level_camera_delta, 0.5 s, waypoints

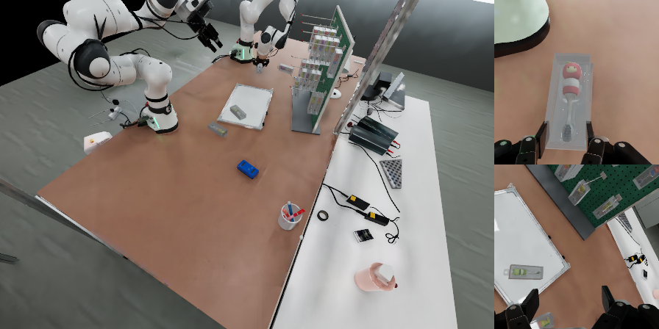R -121 446 1059, 68 72 -15, 47 -58 -66, 76. L 152 819 1665, 0 83 56, 100 0 -1, 46. Camera 876, 4 80 60, 100 -6 0

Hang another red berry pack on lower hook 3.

R485487523525520502499 L496452492497489490460
